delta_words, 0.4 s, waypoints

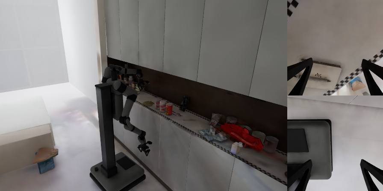R 5 1278 1688, 6 100 5, 66 0 -75, 89. L -28 749 2283, 6 99 -9, -19 -7 -98, 90. Base. Camera 849, 0 34 94, 100 0 0

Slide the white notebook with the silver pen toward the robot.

R right 0 tipaway 0 L left 39 down 8 away 91 tipaway 6 ccw 7 tipleft 11 open 1 B500500500
